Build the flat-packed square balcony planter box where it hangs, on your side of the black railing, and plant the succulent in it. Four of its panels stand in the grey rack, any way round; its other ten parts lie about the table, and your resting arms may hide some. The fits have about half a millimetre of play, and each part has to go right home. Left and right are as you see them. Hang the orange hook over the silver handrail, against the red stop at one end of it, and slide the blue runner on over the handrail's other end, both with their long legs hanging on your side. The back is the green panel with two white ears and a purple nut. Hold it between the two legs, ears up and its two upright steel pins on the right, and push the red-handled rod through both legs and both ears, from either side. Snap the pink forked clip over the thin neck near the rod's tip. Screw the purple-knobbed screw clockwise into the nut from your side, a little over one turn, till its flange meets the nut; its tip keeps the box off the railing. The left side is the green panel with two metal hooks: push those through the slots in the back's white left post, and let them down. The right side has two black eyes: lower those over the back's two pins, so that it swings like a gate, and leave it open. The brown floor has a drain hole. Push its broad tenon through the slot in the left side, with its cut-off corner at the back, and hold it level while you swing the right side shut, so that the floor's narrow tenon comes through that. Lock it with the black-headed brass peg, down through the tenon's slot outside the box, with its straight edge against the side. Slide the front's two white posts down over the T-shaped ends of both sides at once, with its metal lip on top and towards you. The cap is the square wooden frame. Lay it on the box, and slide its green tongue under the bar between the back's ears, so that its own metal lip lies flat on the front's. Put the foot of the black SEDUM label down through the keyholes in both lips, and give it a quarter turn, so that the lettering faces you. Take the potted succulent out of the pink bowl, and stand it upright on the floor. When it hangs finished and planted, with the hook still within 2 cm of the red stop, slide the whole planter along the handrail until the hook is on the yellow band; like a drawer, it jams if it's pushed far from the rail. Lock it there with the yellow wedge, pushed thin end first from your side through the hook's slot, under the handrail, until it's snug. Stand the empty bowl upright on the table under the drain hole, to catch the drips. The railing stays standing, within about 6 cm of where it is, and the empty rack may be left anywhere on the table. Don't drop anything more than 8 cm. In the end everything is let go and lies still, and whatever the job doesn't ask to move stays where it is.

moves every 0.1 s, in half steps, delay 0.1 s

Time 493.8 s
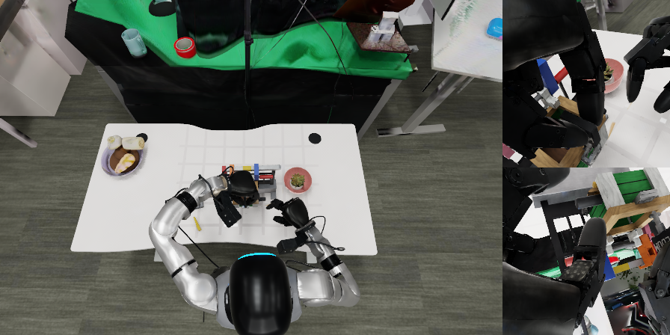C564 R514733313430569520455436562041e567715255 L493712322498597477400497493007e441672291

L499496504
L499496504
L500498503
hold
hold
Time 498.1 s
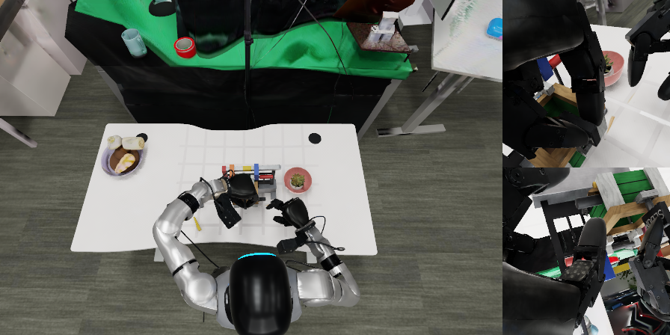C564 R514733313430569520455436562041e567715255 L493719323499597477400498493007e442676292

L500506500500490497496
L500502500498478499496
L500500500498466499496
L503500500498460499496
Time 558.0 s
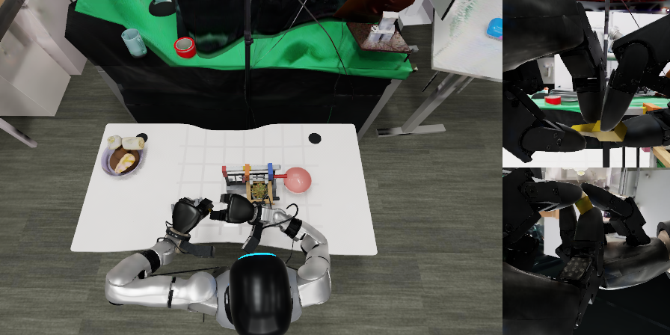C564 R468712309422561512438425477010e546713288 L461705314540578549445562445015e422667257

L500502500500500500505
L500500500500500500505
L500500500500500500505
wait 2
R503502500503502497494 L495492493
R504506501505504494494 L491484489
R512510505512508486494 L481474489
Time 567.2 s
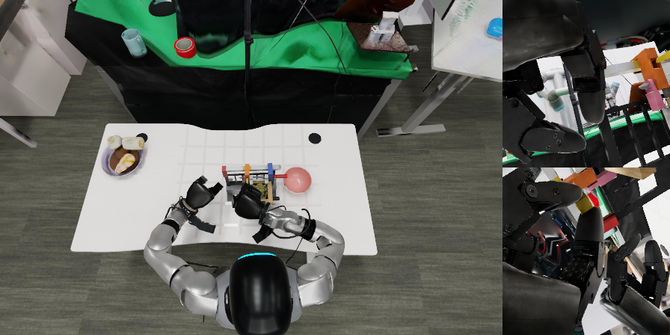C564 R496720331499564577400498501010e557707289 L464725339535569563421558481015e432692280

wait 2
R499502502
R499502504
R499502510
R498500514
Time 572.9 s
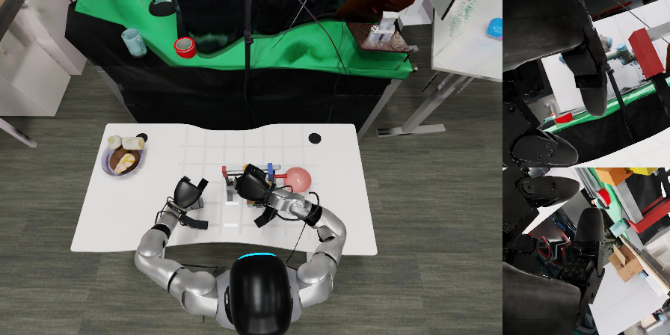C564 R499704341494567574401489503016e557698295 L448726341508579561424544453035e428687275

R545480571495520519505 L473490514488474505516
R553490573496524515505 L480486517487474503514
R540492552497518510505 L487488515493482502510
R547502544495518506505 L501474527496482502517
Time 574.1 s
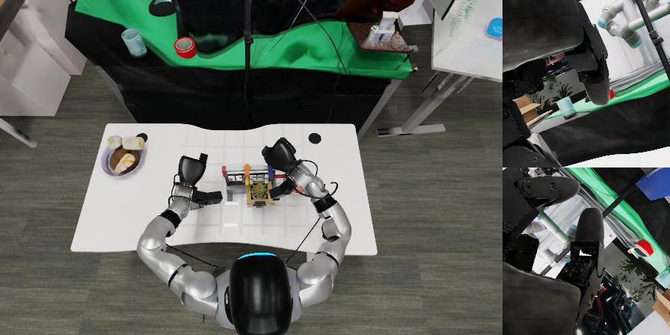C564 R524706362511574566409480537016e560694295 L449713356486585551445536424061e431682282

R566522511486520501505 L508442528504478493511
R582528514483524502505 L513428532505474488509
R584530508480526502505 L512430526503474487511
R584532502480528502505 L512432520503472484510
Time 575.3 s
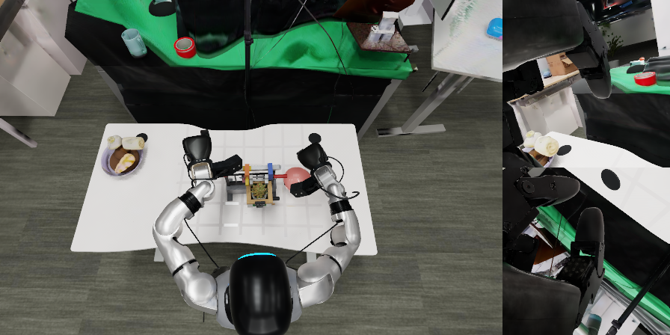C564 R554723358526592530433494574016e566696289 L459693362492593536491536407080e443675292

R514540480482520516505 L547492484487488481509
R504536483484516516505 L547500482489494485507
R501540480484518516505 L554508480486498486505
R498550475480518517505 L569512477484502484505
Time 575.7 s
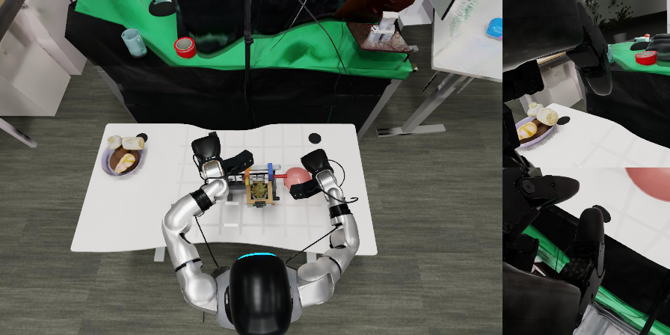C564 R555732354520597516443497582017e566699287 L467694359502597525502525403086e449674296

R495548472482518516505 L571514474483504486500
R489544473482516516500 L564514473486504488500
R489542473483516514500 L559512473486506491500
R491530482488510511500 L544504482492504494500
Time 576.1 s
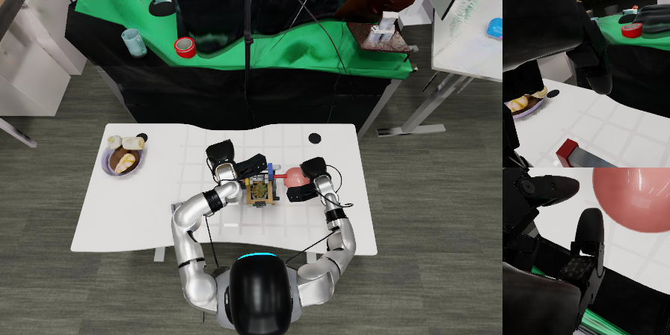C564 R553741348511599503452503588017e565703286 L479699354511599513501513401086e455675298

R493524484489508509500 L536502485494504495500
R493522484491508508500 L532500487495504496500
R496524483489508507500 L527500489497504497500
R494518485492506506500 L525498492498504499500
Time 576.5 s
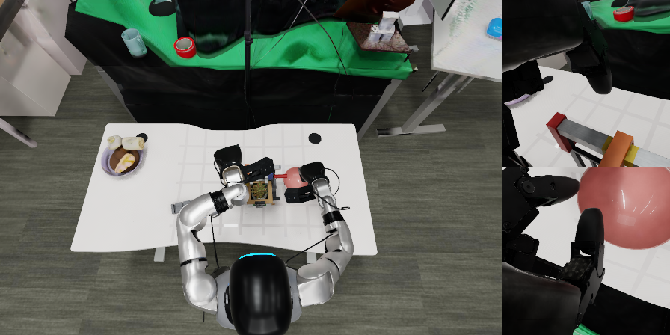C564 R551745345506600496457506590017e564705285 L485702351515599506500506400087e458676298

R496514489493504505500 L521494494501504498500
R498514490495504503500 L518494494501504498500
R495512491495504503500 L515494497501504498500
R496514489495504503500 L517496496
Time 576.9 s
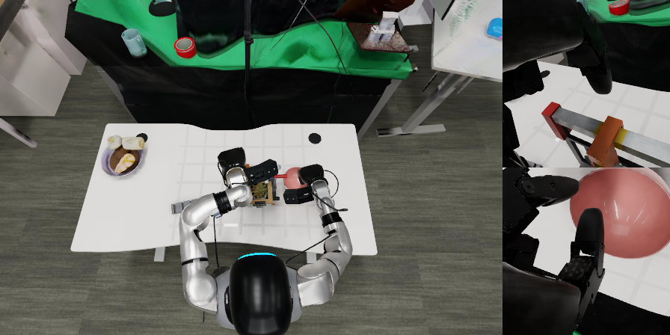C564 R550747343503600493459508591017e563707284 L488704350516599503498503400087e460676299

R496512489495504503500 L517496496500504500500
R496508492 L511494496
R499504494 L506494499
L503490503
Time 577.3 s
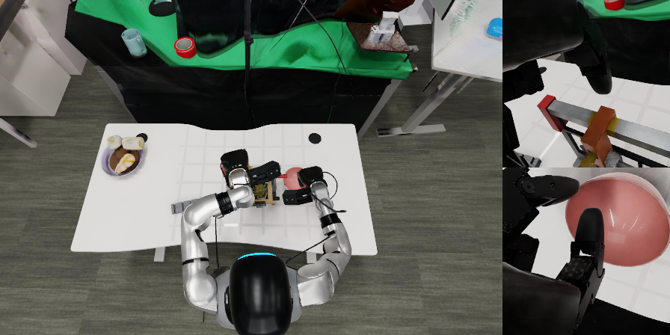C564 R549749342502600491461509592017e563708283 L490705348517599500497501400087e461677299

L505490504
L505490504
L505490504
L502490504
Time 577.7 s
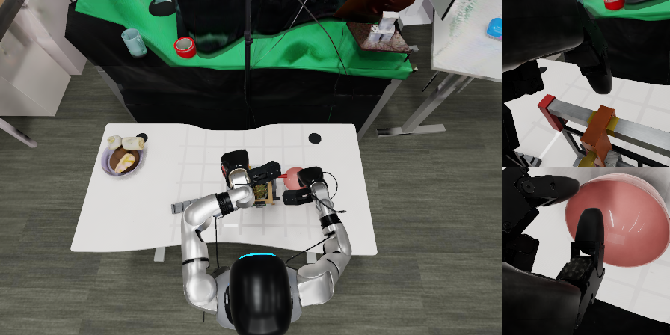C564 R549749342501600490461509592017e563708283 L491704348517599500497501400087e461676299

L500492503
L500494503
hold
hold
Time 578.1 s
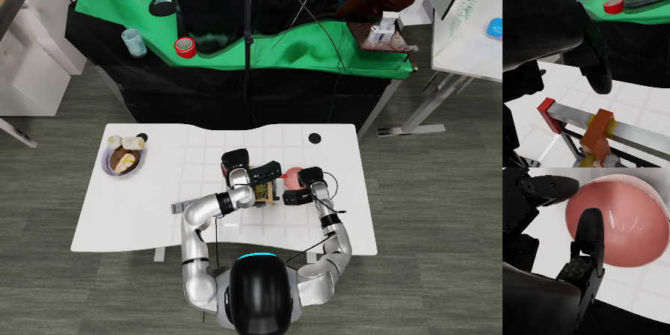C564 R549749342501600490461509592017e563708283 L491703349517599502496503400087e461676299

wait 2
L500508500
L502516501498498499500
L503526503
L504532501
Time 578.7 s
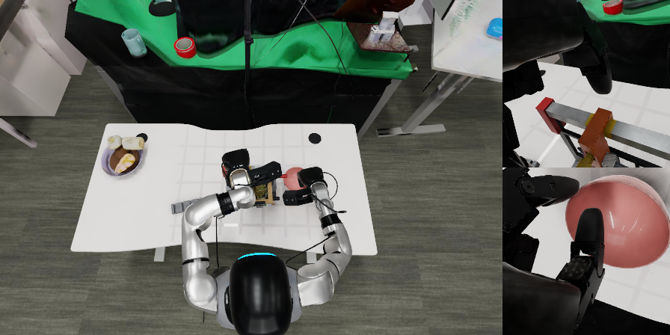C564 R549749342501600490461510592017e563708283 L491705349516599502496503400087e461677299

L502528501
L502522501
L500518503
L502520501
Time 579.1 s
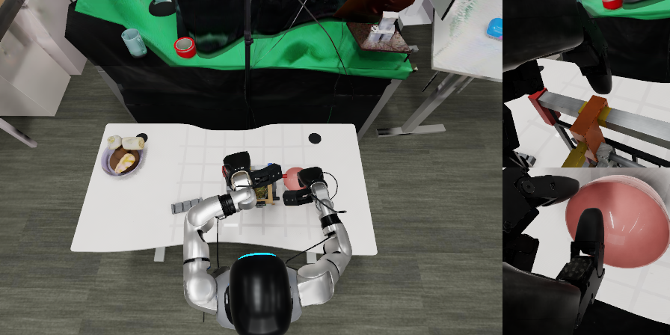C564 R549749342501600490461510592017e563708283 L492709349517599502497502400087e462680299

L502516501
L502516501
L502516501
L500514500500500497460
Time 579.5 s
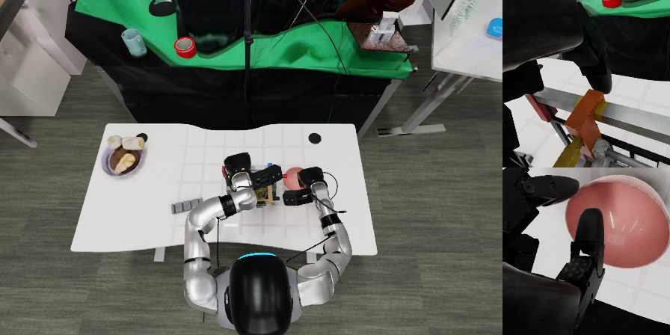C564 R549749342501600490461510592017e563708283 L492711349517599502497502400087e462682299

L500508500500500497460
L500504500501500498464
L501502498500500500477
L501502498500500500477
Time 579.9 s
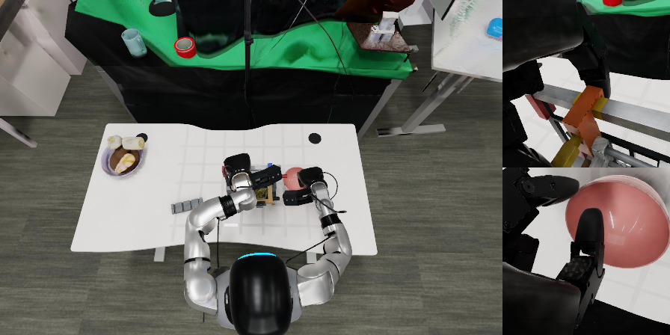C564 R549749342501600490461510592017e563708283 L492712349517598502497503400069e462683298

L501502498500500500477
hold
hold
hold
hold
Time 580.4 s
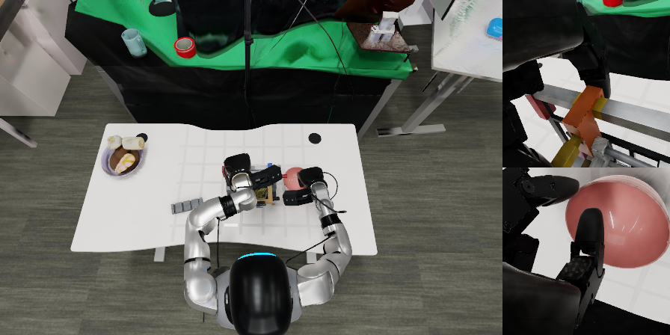C564 R549749342501600490461510592017e563708283 L492712349517598502497503400069e462683298

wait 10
L500502500498500499490
L501502498497500497490
L501500498494500498490
L501500498490500497490
L500500497488500495490
L500500497488502495490
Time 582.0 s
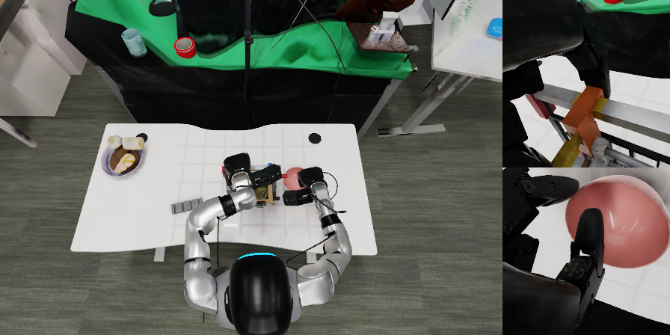C564 R549749342501600490461510592017e563708283 L492712349518598500498501400068e463683298

L500500497490502497479
L501500498491500498480
L501502498494500501481
hold
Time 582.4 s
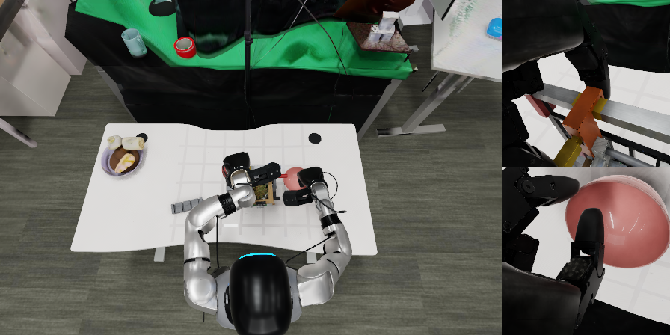C564 R549749342501600490461510592017e563708283 L492712349520598496497497400065e462682299

hold
hold
hold
hold
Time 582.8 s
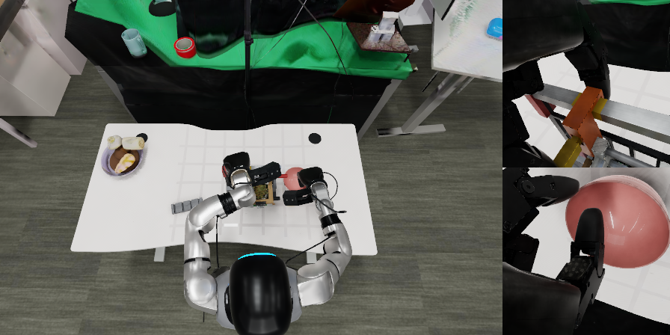C564 R549749342501600490461510592017e563708283 L492712350520598496497496400065e463681299

hold
hold
L501500498498500499525
L501500498498500499525
L501500498498500499519
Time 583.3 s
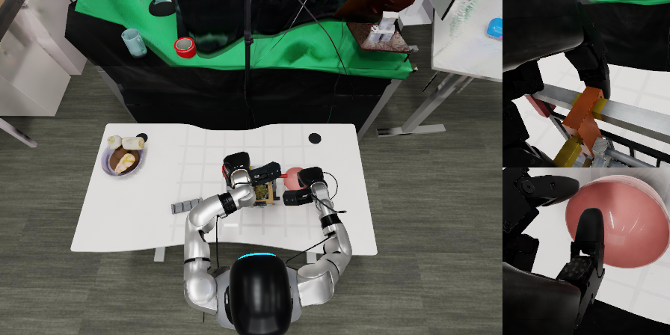C564 R549749342501600490461510592017e563708283 L492712349520598495497495400069e463681299

L497498503503498500513
L493496505504498501509
L492496506504498501507
L493496505504498501505
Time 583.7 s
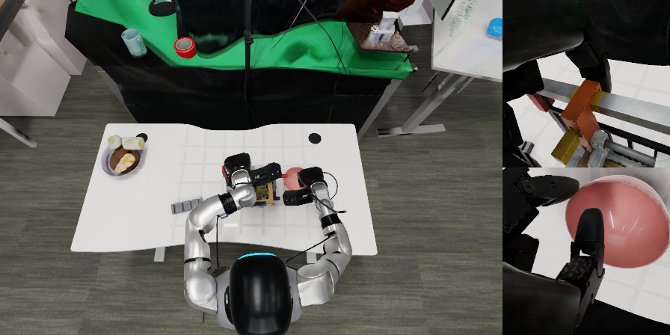C564 R549749342501600490461510592017e563708283 L493713349520598493496494400080e463681299

L496496505503498500505
L497496503
hold
hold
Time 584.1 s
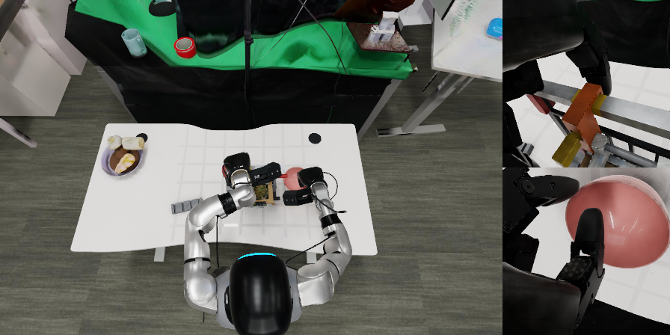C564 R549749342501600490461510592017e563708283 L492712349521598494497495400081e463681299

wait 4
R500508500
R500518497
R501532496499502502495
R499540492499502502495
R501538493
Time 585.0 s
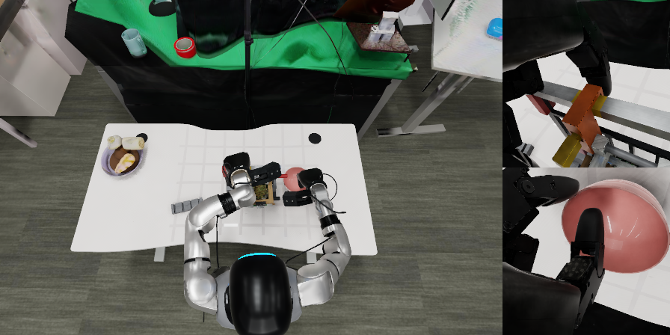C564 R549752341500600490461509592017e562708283 L492712349521598494497495400081e463681299

R502530494
R503518497498500499485
R501510498498500499485
R500506500498500499492
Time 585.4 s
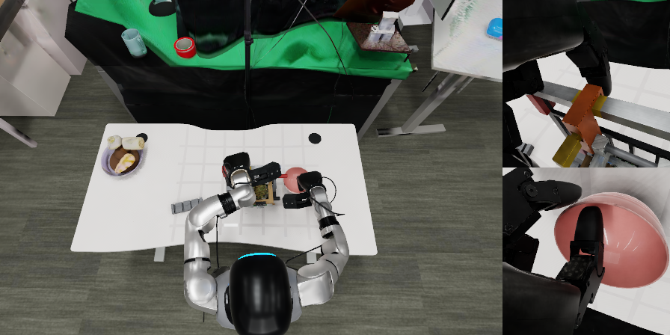C564 R549756340500600490462509592006e561710283 L492712349521598494497495400081e463681299

R497504500
R498504499
R498504499
R498504499
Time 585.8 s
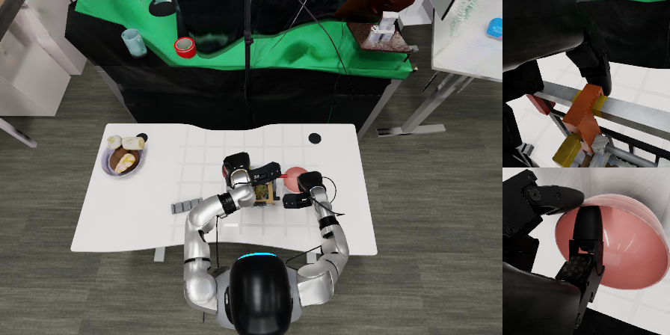C564 R549756341500600490462509592002e561710283 L492712349521598494497495400081e463681299

hold
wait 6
R498494496
R499488494
R499474492
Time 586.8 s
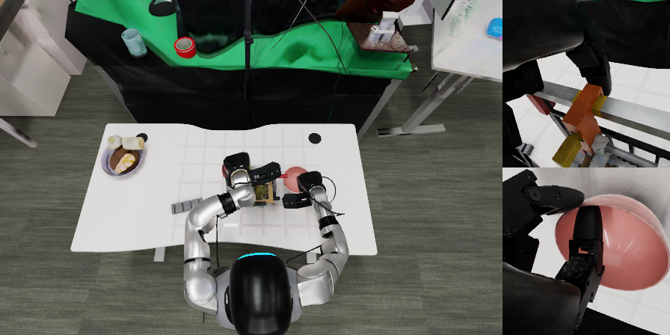C564 R549756340500599489462510592002e561709283 L492712349521598494497495400081e463681299

R504462493
R504456498
R500454503509500502500
R499466507507500504500
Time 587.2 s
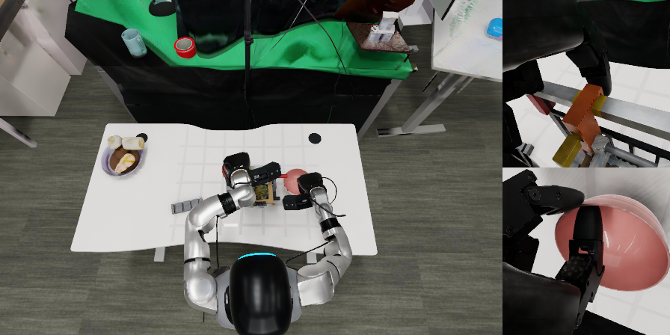C564 R549753337502599487461513591002e563709281 L492712349521598494497495400081e463681299

R501476508507502504500
R502484510506502502500
R504484511507502501500
R502484510507502501500
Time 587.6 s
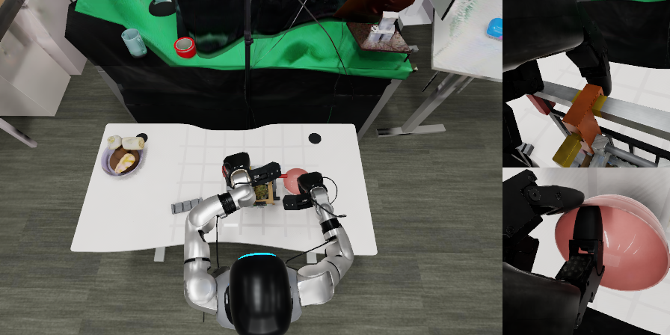C564 R549752337501599487461512591002e564709280 L492712349521598494497495400081e463681299

R502484510507502501500
R501486508
R503492505
R502496504
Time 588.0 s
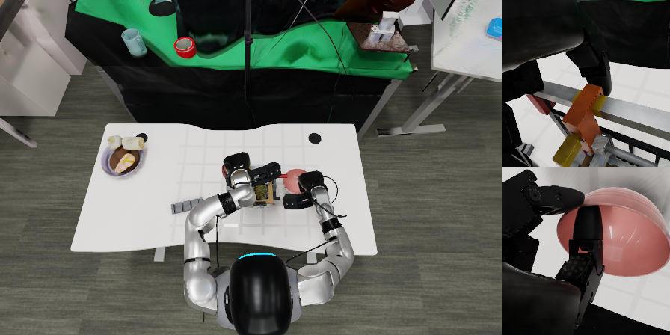C564 R549750338501599489462510592002e564709280 L492712349521598494497495400081e463681299

hold
hold
hold
R500498497500494500500 L499490502
R501496493500490497500 L496482502
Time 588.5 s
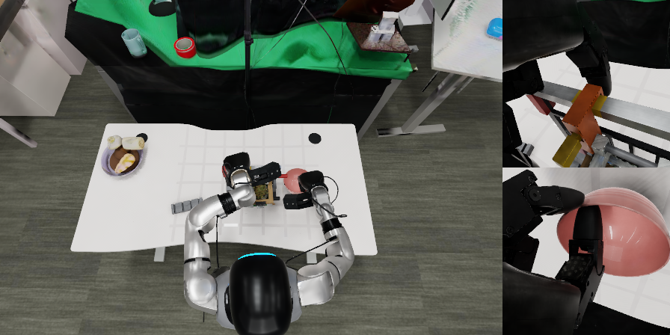C564 R550750338501599490462510592002e565709280 L492712349521598494497495400082e463681299

R503492481499478494500 L493466502500502503500
R503492471501470490500 L493458499
R510492456502462488500 L498458496499510507500
R512492448505456491500 L502466494499516510500
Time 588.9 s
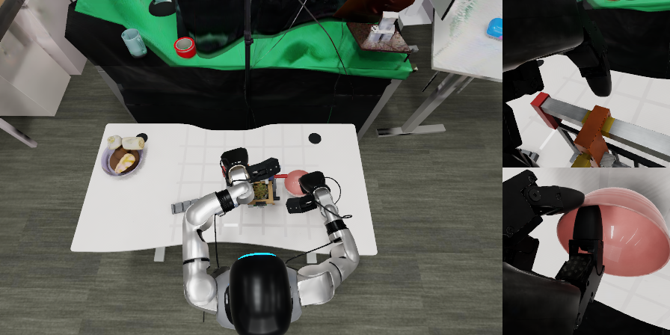C564 R552748335507599491451511587002e568707277 L491705350519598496497497400082e462676299

R514496433497464500500 L508478494500522516494
R509500424492474509500 L508490494500524518494
R504504423488482514500 L509496495500524518500
R490502424488476508500 L508498494502528523493
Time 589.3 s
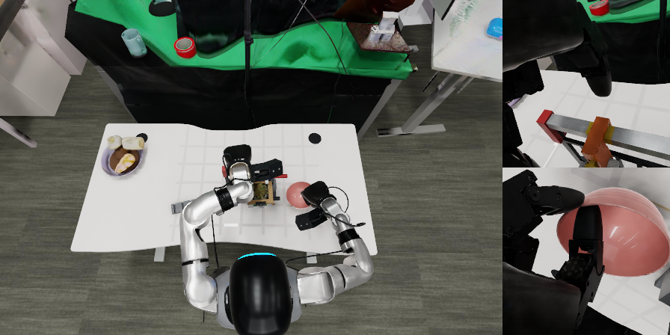C564 R556748323510599490436514575002e575702270 L492700350511599495485497401081e461671299

R476502425486466501500 L508496494507532526494
R479502451490474499500 L504498495505524519495
R472502456493472502500 L507500495506524521494
R466504453496468505500 L507500495508526522495
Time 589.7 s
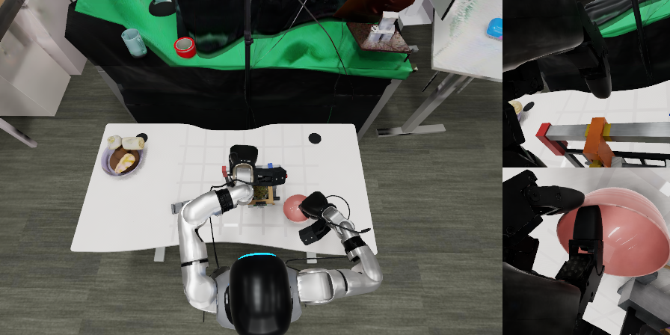C564 R554748314511598487424517563002e578699264 L495699349498600497470497405075e461668298

R454500449502460510500 L507500495512532526493
R451496456506458515500 L506502492514534527495
R450492463509464520500 L508502494517534527493
R454492467508468522500 L508502494517534527495
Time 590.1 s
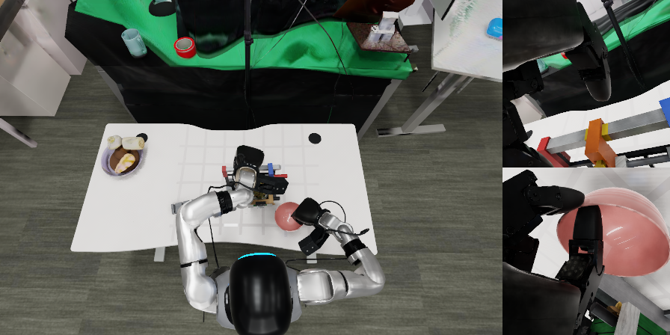C564 R547747308507599492411510545002e578698263 L497699347484599505453497412068e460666298

R466496472504478517500 L506504492518534525493
R478496479503486513500 L506504492518534525495
R490502484499494507500 L505506491519534524494
R496504489 L508506491520536522500
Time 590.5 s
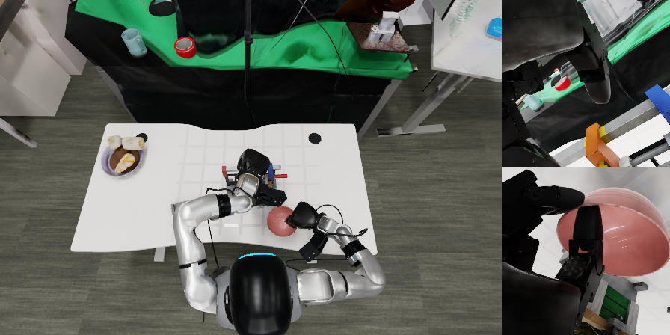C564 R541746305498600497406499534002e579698262 L499700345471594520437497423062e459664297

R501506493 L505508488522536521494
R502506491 L506508487522536521495
R502506491 L506508484523536519494
R501506493 L506510484523536516495
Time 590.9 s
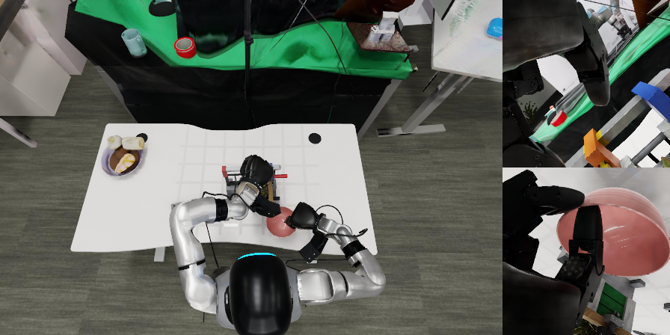C564 R541746305498600497406499533002e579698262 L500701342466586538422497437056e457663296

R501504496 L505512481523536516494
R501502496 L505512478523536514495
R503502497 L503514474522538511493
L500514472522538511495
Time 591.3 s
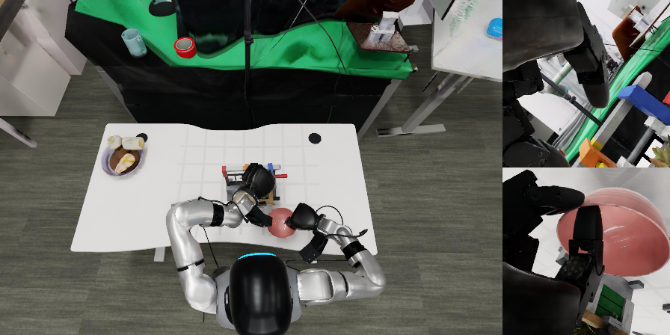C564 R541746304497600496406499533002e579698261 L501703338469577557410497456050e455663296

L499518467522538508493
L498524462520540507495
L496522461519540503492
L495524456517540501494
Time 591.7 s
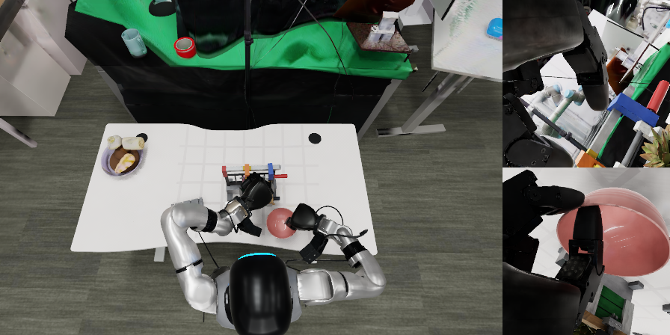C564 R541746304497600496406499533001e579698261 L501705332481566573403497477044e451664295

L494524454517540498491
L496524452518542497493
L497524453518542497491
L499524455517542498494
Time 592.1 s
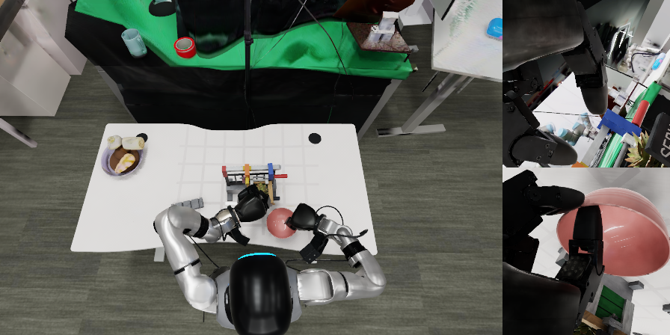C564 R541746304497600496406499533001e579698261 L500707324501556583400499501034e447666294

L505526457516540500492
L506530461514540502494e472538490
L512534461513542503500e475540489
L519532461513544506500
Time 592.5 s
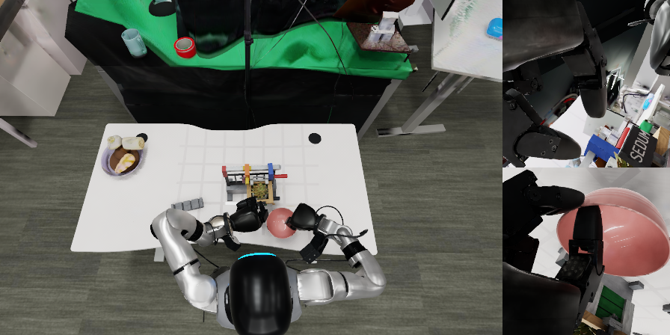C564 R541746304497600496406499533001e579698261 L500711317521548585403499525027e444671293

L528532461515546507500
L528538461512542507500
L523544460509540511500e502534501
L525546461508540512500e500534500
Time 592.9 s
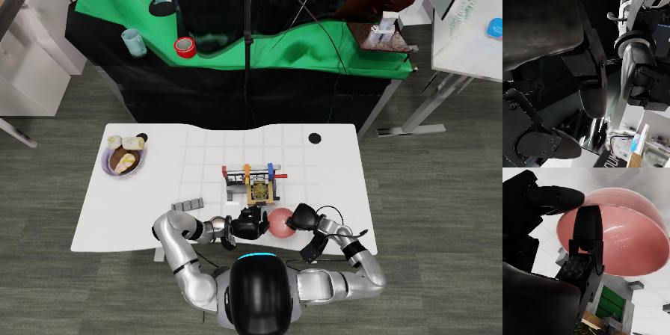C564 R541746304497600496406499533001e579698261 L504716310542540581413491549026e444675293

L526544462510542513500
L532542462510542513500
L531544460508542512500
L529548459507540514500
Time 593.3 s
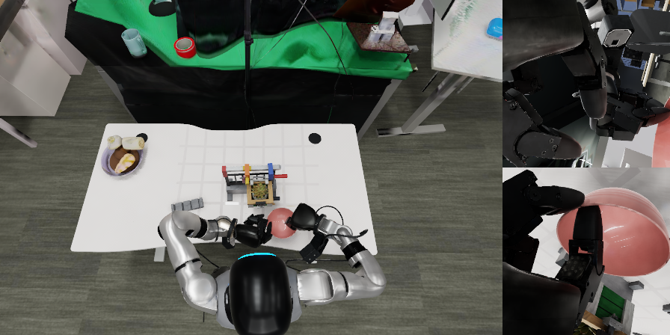C564 R541746304497600496406499533001e579698261 L509723304559538571430481569026e446680294

L528550461508538515500e528530507
L526552459508538515500e529530506
L525546464507536514500
L524538468507532511500
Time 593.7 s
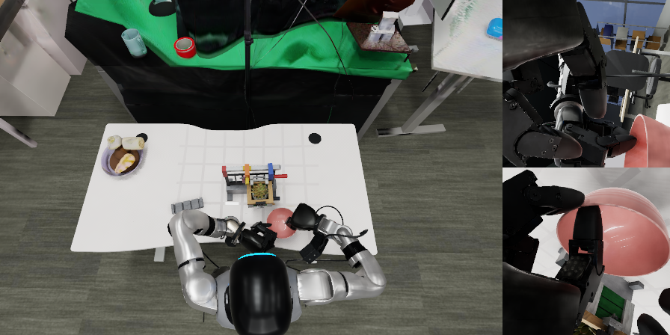C564 R541746304497600496406499533001e579698261 L514730297572538558451470582026e452683296

L518534476505524509500
L515528479504518508500
L511526481502514507500
L507522482499512507500
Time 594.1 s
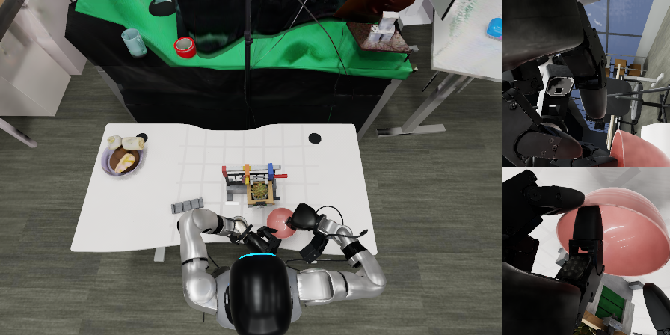C564 R541746304497600496406499533001e579698261 L517735294579539548466463586026e457686297

L506520484499510507500
L503516487498506506500
L503516490499506504500
L505516488499508504500
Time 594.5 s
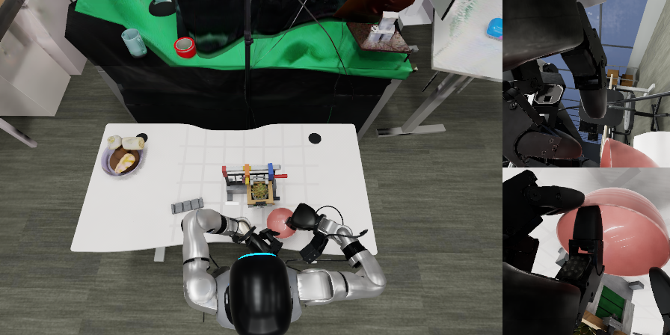C564 R541746304497600496406499533001e579698261 L519737292581540544472461588026e460686297

L506518487499510504500
L502514488497506503500
L499510492
L498508493
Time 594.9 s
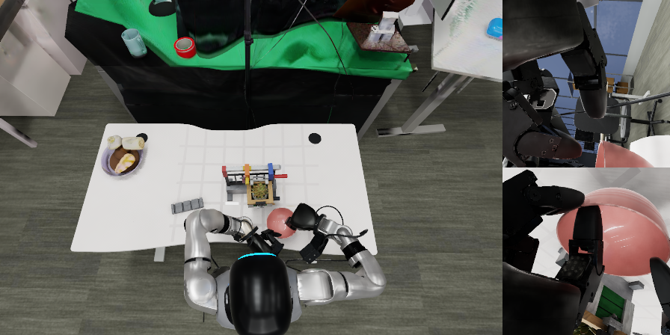C564 R541746304497600496406499533001e579698261 L520738291582540540477458588026e462687297

L498508493494498501500
L498508493494498501500
L498508493494498501500
L499504494
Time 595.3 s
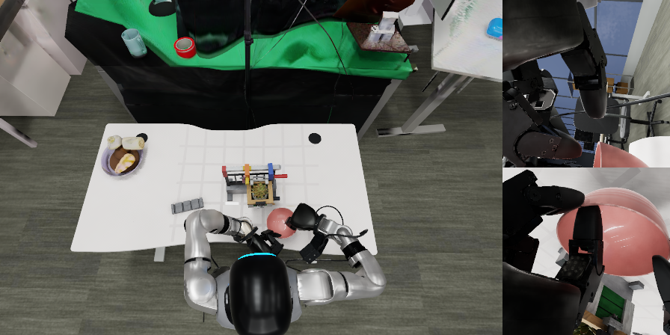C564 R541746304497600496406499533001e579698261 L519739291582541540477459588026e461687297

hold
hold
hold
L507506504499500502495
